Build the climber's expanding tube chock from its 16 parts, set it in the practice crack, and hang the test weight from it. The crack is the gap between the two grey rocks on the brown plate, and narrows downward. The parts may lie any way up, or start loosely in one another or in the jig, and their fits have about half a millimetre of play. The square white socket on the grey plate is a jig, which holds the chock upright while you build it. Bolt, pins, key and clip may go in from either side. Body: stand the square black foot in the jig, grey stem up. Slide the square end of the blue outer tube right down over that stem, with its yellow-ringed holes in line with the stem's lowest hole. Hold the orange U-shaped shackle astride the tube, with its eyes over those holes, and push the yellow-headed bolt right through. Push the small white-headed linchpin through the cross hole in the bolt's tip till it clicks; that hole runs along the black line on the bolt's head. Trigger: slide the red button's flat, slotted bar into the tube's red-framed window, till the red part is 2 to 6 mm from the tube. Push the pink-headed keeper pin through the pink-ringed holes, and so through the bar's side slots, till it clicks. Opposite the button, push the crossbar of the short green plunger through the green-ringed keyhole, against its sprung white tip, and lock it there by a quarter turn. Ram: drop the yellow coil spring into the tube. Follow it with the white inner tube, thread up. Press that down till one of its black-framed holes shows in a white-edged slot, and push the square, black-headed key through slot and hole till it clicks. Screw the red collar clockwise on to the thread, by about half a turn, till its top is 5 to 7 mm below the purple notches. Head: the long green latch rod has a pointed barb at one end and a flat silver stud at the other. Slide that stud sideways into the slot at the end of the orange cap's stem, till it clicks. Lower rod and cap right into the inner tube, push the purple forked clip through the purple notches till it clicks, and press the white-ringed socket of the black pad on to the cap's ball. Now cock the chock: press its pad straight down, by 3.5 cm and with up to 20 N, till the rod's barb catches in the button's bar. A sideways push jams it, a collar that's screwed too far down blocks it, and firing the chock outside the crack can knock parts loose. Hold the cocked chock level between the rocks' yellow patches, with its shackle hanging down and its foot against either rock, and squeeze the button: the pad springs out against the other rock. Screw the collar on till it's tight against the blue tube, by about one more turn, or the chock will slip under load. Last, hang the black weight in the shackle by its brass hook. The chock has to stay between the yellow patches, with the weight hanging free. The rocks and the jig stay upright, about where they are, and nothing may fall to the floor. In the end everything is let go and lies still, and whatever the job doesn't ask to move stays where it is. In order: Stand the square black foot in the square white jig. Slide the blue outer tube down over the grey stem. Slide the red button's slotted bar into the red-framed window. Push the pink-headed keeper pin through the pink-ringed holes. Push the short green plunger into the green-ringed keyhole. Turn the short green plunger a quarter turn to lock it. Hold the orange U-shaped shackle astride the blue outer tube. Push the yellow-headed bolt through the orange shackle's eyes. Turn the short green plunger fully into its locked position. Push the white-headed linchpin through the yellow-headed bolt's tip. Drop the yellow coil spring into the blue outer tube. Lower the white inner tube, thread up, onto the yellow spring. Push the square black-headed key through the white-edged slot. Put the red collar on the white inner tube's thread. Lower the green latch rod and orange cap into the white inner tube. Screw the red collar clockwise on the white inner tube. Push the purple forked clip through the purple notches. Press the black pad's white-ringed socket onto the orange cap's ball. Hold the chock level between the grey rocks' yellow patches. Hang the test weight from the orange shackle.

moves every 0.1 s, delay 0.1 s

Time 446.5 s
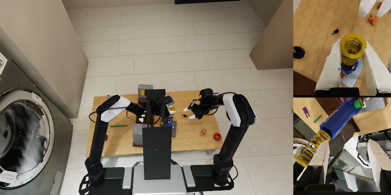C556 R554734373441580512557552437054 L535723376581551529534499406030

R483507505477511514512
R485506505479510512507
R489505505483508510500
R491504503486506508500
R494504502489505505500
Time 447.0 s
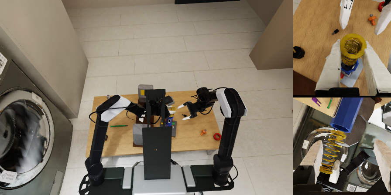C556 R546735375425566497533534412069 L535723376581551529534499406030

R496503502492503503500
R498502501496501501500
hold
hold
hold
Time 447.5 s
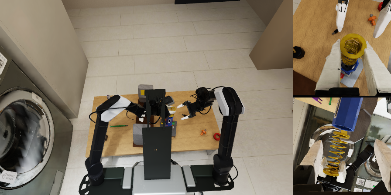C556 R544736376422563494529528408069 L535723376581551529534499406030

L498502500
L495504500501501499490
L494506500501502498490
L493507500
L495505500
L497502500
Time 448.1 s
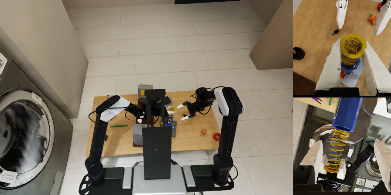C556 R544736376422563494529527408069 L533725376583549528533500406030

hold
hold
hold
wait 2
L500503500500499500490
L500505499499497500490
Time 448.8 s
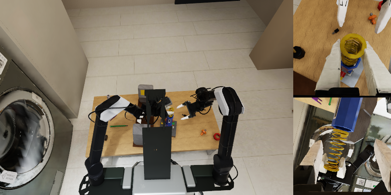C556 R544736376422563494529527408069 L532725376583548529533500406030

L500508499
L501508498
L501509498
L500509499
L500508500
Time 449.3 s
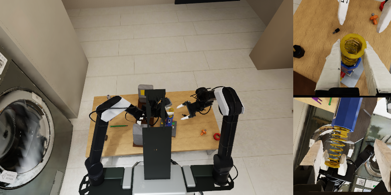C556 R544736376422563494529527408069 L532727376582548531535499406030

L500508499
L500508499
L500509499
L500508500
L500508499
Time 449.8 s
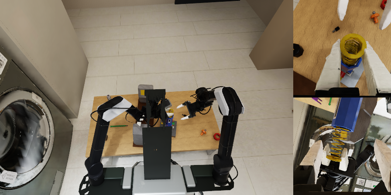C556 R544736376422563494529527408069 L532730376582548531536499407030

L500508499
L500508499
L500508500
L500508500
L501508499
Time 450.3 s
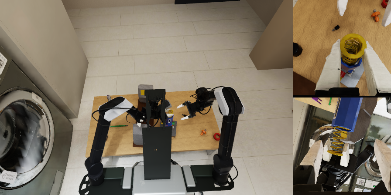C556 R544736376422563494529527408069 L532733377582548531536499407030

L500508499
L500508499
L500508500
L500508499
L500508499
